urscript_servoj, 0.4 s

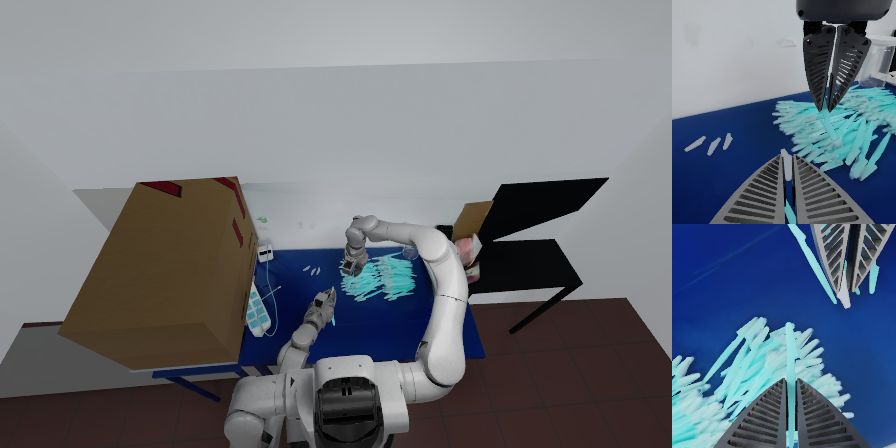R joints 39 -23 -133 -83 18 12 58, 527 -98 88, 0 0 -100, 50 87 0, 9. L joints 99 12 23 -144 2 54 -1, 449 8 79, 78 -36 -51, -42 -91 -1, 9. Camera -129 22 1303, 61 -4 -79, -8 -100 -1
servoj([0.6849, -0.3971, -2.3276, -1.4543, 0.3113, 0.2051, 1.0113]) # right
rq_move(237) # right
servoj([1.7294, 0.2029, 0.3966, -2.5168, 0.0365, 0.9367, -0.0101]) # left
rq_move(237) # left

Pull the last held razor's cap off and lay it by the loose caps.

servoj([0.6992, -0.3947, -2.3400, -1.5172, 0.2798, 0.2119, 0.9807]) # right
rq_move(245) # right
servoj([1.6770, 0.2311, 0.2583, -2.4944, -0.0267, 0.9530, -0.1154]) # left
rq_move(244) # left
